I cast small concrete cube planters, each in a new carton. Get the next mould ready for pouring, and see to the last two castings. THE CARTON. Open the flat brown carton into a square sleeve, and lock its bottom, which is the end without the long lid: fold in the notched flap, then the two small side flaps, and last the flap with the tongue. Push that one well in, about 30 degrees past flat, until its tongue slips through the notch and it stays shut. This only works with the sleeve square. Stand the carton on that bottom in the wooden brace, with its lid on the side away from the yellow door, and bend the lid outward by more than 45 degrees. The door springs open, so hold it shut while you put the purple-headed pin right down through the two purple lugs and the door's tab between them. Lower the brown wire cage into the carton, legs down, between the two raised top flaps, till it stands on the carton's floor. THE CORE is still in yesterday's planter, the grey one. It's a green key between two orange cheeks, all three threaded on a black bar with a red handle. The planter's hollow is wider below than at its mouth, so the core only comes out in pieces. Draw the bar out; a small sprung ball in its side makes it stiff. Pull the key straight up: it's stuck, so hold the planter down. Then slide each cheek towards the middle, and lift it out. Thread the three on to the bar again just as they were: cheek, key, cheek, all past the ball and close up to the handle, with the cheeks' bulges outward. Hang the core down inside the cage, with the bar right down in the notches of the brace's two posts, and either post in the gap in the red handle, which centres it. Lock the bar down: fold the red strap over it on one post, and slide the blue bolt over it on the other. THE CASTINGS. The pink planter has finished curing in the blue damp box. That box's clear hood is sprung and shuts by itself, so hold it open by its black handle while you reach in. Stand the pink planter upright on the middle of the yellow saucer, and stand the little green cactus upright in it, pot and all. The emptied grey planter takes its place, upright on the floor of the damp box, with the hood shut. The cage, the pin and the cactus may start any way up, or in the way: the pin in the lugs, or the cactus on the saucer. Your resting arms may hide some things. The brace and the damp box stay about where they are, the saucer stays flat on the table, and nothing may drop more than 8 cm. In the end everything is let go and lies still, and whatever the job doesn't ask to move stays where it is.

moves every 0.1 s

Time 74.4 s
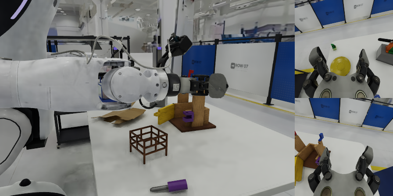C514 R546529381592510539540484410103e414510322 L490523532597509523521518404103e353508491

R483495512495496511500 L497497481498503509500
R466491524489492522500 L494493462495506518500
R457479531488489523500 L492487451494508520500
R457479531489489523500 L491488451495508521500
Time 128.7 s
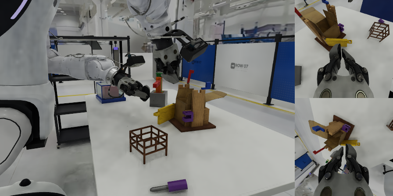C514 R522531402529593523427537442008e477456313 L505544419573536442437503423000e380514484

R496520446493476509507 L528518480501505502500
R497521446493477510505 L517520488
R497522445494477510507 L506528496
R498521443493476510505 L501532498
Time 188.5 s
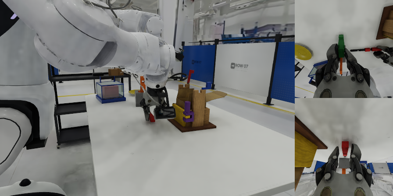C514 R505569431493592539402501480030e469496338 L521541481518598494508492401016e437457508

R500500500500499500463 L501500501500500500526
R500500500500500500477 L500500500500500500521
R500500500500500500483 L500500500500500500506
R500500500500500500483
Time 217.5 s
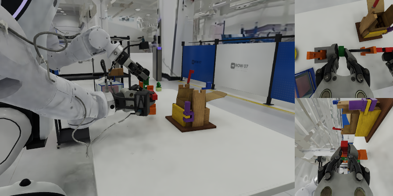C514 R506540418584498555501600503018e442502315 L504532458577564503505499400015e389510495

R496500505
R497501505
R498501504
R499501502
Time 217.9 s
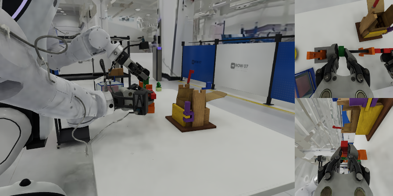C514 R505539419584498555501600504018e441503316 L504532458577564503505499400015e389510495

hold
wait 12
R500503499
R499505497500501500490
R498506496500502500490
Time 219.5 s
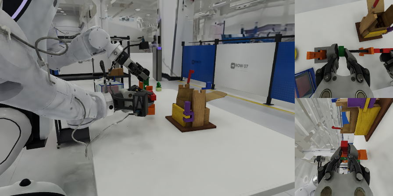C514 R505541419584498554501600503018e441503316 L504532458577564503505499400015e389510495

R498504500
R498502504
R499500503
hold
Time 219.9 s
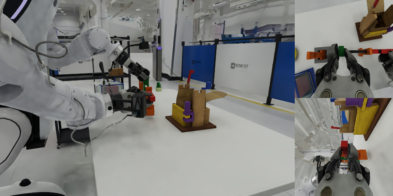C514 R505542419585498553500600503018e440504317 L504532458577564503505499400015e389510495

hold
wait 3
R500497498
R500493495
R500493499
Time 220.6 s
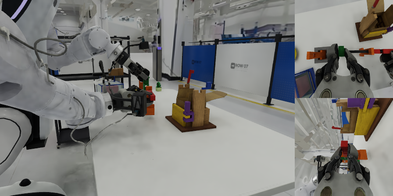C514 R505541419585498553501600503018e441503316 L504532458577564503505499400015e389510495

R500497503
R500499504
R500499502
hold
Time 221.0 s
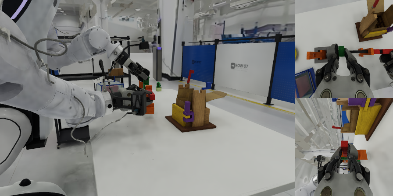C514 R505540419585498553500600503018e441504317 L504532458577564503505499400015e389510495

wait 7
R500499502501501500490
R499499505
R499500508
R499501509
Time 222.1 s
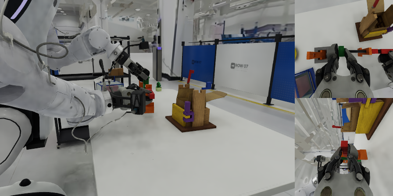C514 R505540422585498552500600504018e440505319 L504532459577564503505499400015e389510495

R499500511
R499500512
R498500512
R498500513
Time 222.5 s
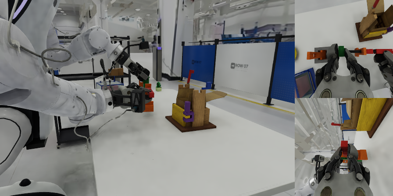C514 R504539426585497552500600504018e440507322 L504532459577563503505499400015e389510495

R498500516
R498500519
R497500520
R497500518
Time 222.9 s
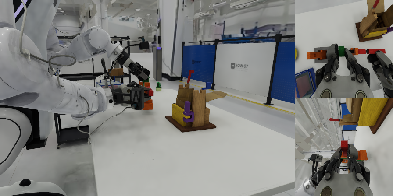C514 R504539432585498552500600504018e440509327 L504532459577563503505499400015e389510495

R498500512
R498500511e495505509
R498500511e494505510
R498500510
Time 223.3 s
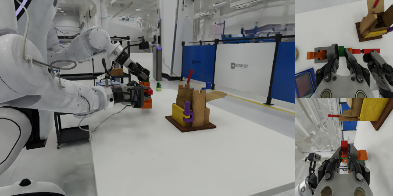C514 R503539437585498552500600504018e439511331 L504532459577564503505499400015e389510495

R498500509
R498500507
R499500507
R499500507
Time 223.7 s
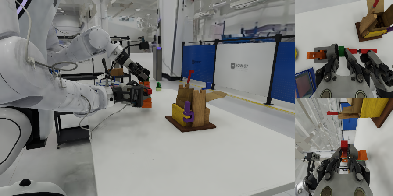C514 R503539440585498552500600504018e438512333 L504532458577564503505499400015e389510495

R498500507
R499500504
R499500502
hold
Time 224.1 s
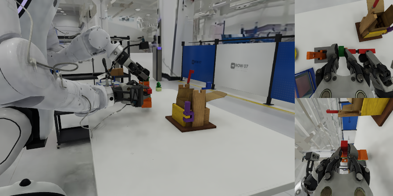C514 R503539441585497552500600504018e438513334 L504532458577564503505499400015e389510495

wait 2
L500500500500501500514
L500500500500501500514
L500500501500500500512
L500501502
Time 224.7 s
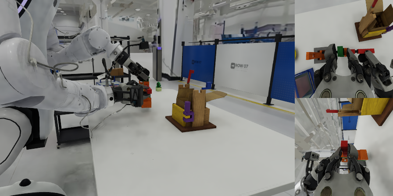C514 R502539441585497552500600504018e438513334 L504532458577564502504498400027e389510495

hold
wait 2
L499487502
L498474503
L491465509503514501500
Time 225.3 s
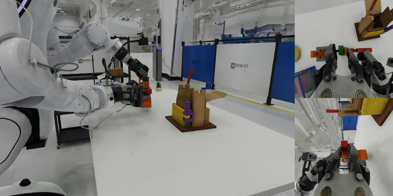C514 R502539441585497552500600504018e438512334 L502527458576565499500498400028e389508498

L482466516505528504500
R504500484 L480475530509533504507
R507501467 L484482535510535503507
R510501456501500500490 L489491538511535503509
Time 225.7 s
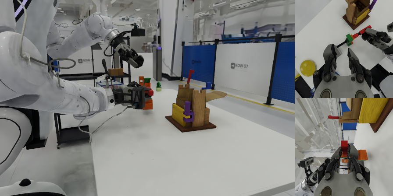C514 R504540433585497553501600504018e439510327 L493519463563571468450506414034e385498516

R509500458 L495495541512534502505
R509500458500499500490 L499500539512534502507
R508500458 L502501538511534501505
R505499475e495490482 L507511539504533505500
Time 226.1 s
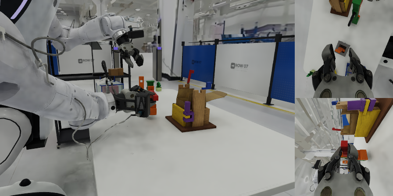C514 R507540417584497554501600504018e440503316 L490521475538579451412513454042e388485527

R501499493e493499495 L510520542499531509500
L518525552497525510500
L509517542499522508500e574354514
L510526570500528512500e609363472
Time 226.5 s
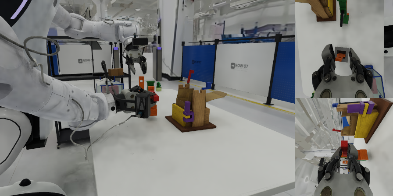C514 R507540416584497554500600504018e438503315 L492529469517575436402504479042e403468531

L508518583503522510500e591384468
L504508592507516509500e573402469
L505493598511511506500e554417474
L508481591512507503500e537434479
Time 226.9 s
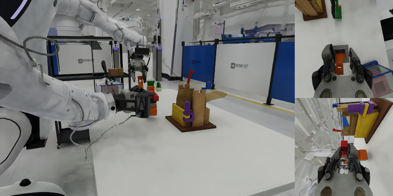C514 R507540416584497554500600504018e438503315 L491538478501573432400496494042e419451526

L510477569510503501500e521455486
L510482535507501499500e509477493
L504494506
hold
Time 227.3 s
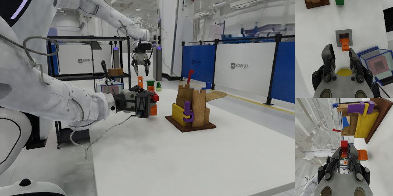C514 R507540416584497554500600504018e438503315 L494533491500578438400497496042e424442523

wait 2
L496499503492499499500
L493499507484497497500
L490504514481495498500
L489505513480495498500e501526498
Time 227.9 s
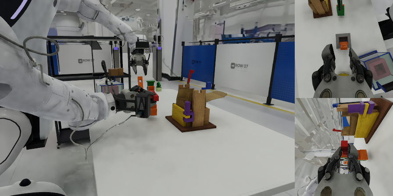C514 R507540416584497554500600504018e438503315 L492530493505562421400500493042e422448524

L490507510482496498500e504528494
L490511507485497499500
L495517499492498500500
L497523494
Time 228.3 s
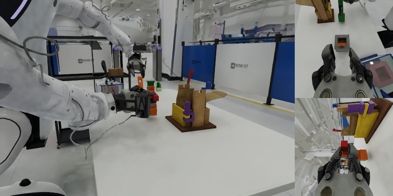C514 R507540416584497554500600504018e438503315 L489534495509548413401500489042e423458522

L501518488
L502514487
L502511485
L502509484
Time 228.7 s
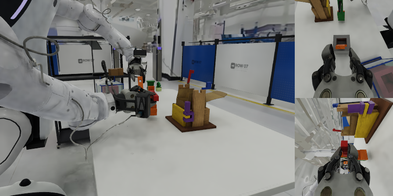C514 R507540416584497554500600504018e438503315 L490539490509548413401500489042e425461520

L502505489499500500460
L501502495499500500460
L500500499499500500470
L500500500500500500478
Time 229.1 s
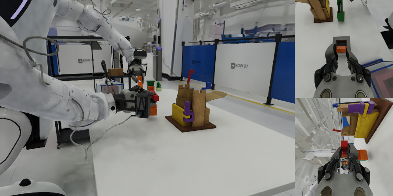C514 R507540416584497554500600504018e438503315 L490540489509547412401499489023e425461520

L500500500500500500478
L500500500500500500478
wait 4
L501498494508500502490
L502495489517500503490
L501494485521501504490
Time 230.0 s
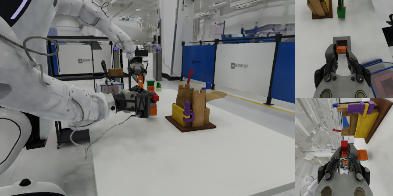C514 R507540416584497554500600504018e438503315 L492540485508560421401498488023e424452523

L501495486521501504490
L500497489517501504490e507466495
L500498491514501503490e511471491
L500492493510502502490
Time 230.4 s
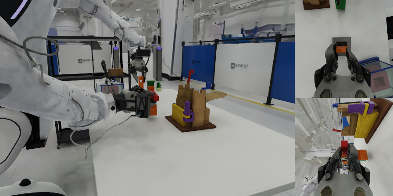C514 R507540416584497554500600504018e438503315 L492540481505577436401496488023e425440523

L500485495507502501490
L501476498
L502470498
L504472495e500476494
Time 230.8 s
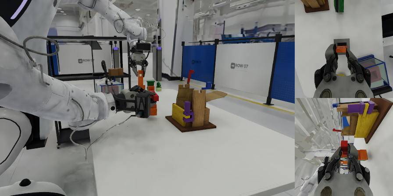C514 R507540416584497554500600504018e438503315 L492532479503579439401495488023e424433522

L506477489e505478490
L510487473501503499490
L514495459500505499490
L514504455500505500490
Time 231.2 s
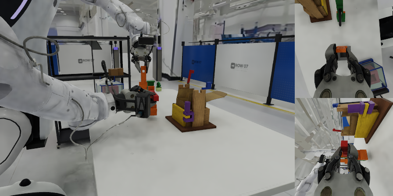C514 R507540416584497554500600504018e438503315 L496527469502580440400496491023e429428516

L512510458500505500490
L507520470500503500490
L503527480
L500534489
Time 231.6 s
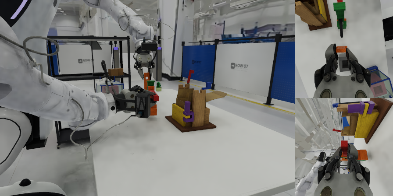C514 R507540416584497554500600504018e438503315 L499534459501580440400497495023e435432510

L500536490
L499524493e508514491
L498510496
hold
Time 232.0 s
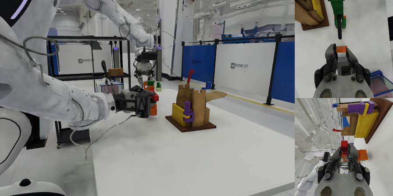C514 R507540416584497554500600504018e438503315 L499543456500580439400496495023e438438507

hold
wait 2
R498500503501500499490
R496501506501501499490
R496503506
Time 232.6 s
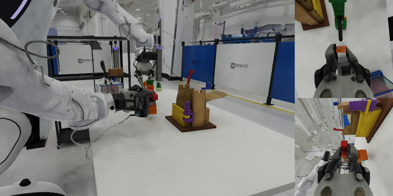C514 R507540418585495553502600506018e438505316 L499543456500580439400496495023e438438507

R496503506499502500490
R497503506
R496503507
R497503505
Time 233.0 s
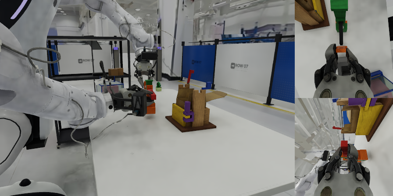C514 R505540421585496552502600505018e437506319 L499543456500580439400496495023e438438507

R499502503
hold
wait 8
R500501499500501500490
hold
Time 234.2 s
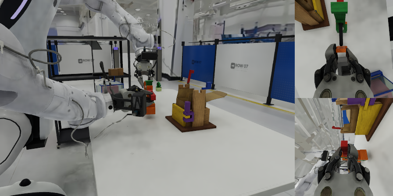C514 R506541421586496551502600505018e437507319 L499543456500580439400496495023e438438507

hold
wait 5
R500499502
R500498504
R499498508
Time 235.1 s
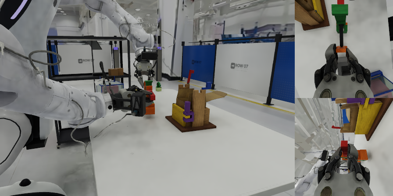C514 R505541422586496551502600505018e436507320 L499543456500580439400496495023e438438507

R499498510
R499499511
R499500510
R499500513
